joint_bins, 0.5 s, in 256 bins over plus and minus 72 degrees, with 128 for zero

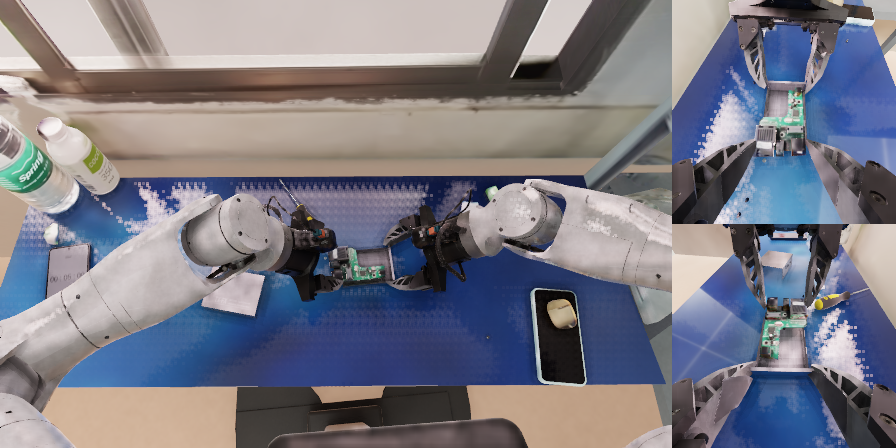R joints -15 -28 -23 -103 44 0 34, 328 -92 18, -1 71 -70, 100 2 1, 68. L joints 47 -39 -20 -112 -24 41 -40, 326 13 36, 4 -57 -82, -100 -6 0, 59. Camera 99 26 794, 37 -2 -93, -6 -100 0

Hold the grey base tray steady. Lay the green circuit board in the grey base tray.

128 128 128 128 128 128 128 178 130 124 129 131 130 127 130 142
